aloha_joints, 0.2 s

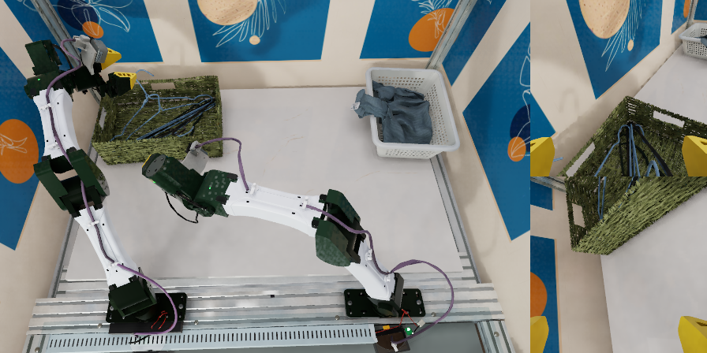R joints 70 126 118 -30 25 85, 278 235 229, 64 52 -56, -15 -63 -76, 80. L joints 22 134 138 -44 70 44, 562 366 312, 60 -77 -22, -80 -59 -9, 79. Camera -167 -5 971, 50 0 -87, -2 -100 -1
[0.383, 2.335, 2.407, -0.768, 1.219, 0.766, 0.85, 1.223, 2.195, 2.054, -0.519, 0.436, 1.480, 0.86]

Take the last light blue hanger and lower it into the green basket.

done
